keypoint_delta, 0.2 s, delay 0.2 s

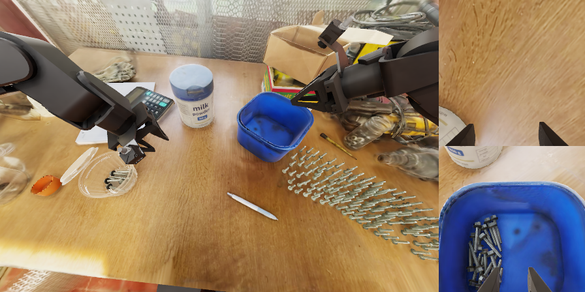R 191 220 267, -50 75 44, 67 0 74, 20. L -158 304 195, 38 92 8, -78 37 -51, 44. Base. Camera 410, 1 85 52, 100 -1 0

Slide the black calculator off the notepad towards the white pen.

R500500500502500504496500497 L469499531448522493543477531 B500500500
